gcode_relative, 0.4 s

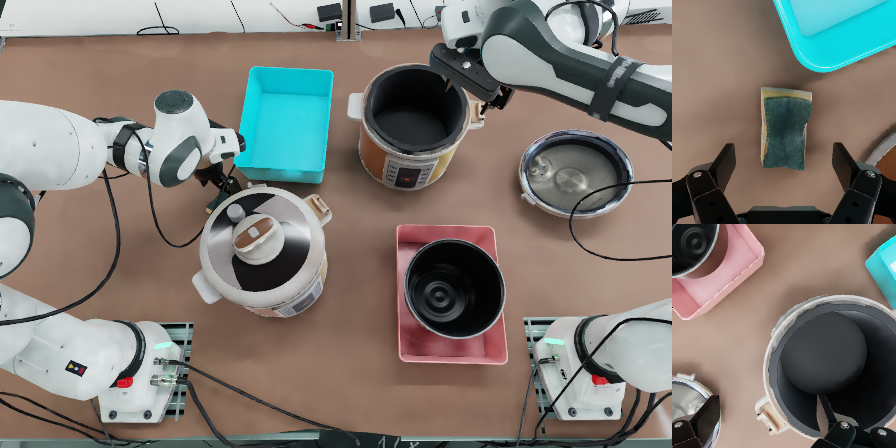R 453 -215 372, 0 0 -100, 66 75 0, 83. L 403 355 71, -7 4 -100, -48 -88 0, 84. Camera -35 32 1047, 33 1 -94, -1 -100 -2

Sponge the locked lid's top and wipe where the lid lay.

T1 G91 G1 X0.0 Y0.0 Z0.0 A0.0 B0.0 C0.0 S83.4
T2 G91 G1 X-6.4 Y-6.8 Z-0.1 A-0.6 B-2.9 C30.0 S83.9
